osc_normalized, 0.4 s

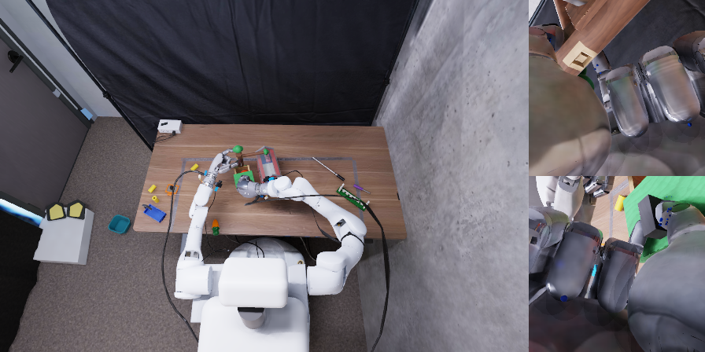R 505 92 210, 85 23 -48, 23 -97 -6, 12, tips -52 -152 231, -51 -171 231, -28 -145 135, -6 -146 132, 13 -153 122. L 618 122 255, 22 -97 -13, 97 23 -5, 30, tips -70 147 217, -71 188 219, -37 152 123, -16 154 122, 3 162 113. Camera -103 -32 1455, 46 2 -89, 1 -100 -2

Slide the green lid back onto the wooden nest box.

[0.094, 0.035, -0.002, 0.002, -0.002, -0.036, 1.00, 0.000, 0.000, 0.000, 0.000, 0.000, 0.000, 0.000, 0.000, 0.000, 0.000, 0.000, 0.000, 0.000, 0.000, 0.000, 0.000, 0.000, 0.000, 0.000, 0.000, 0.000, 1.00, 0.000, 0.000, 0.000, 0.000, 0.000, 0.000, 0.000, 0.000, 0.000, 0.000, 0.000, 0.000, 0.000, 0.000, 0.000]
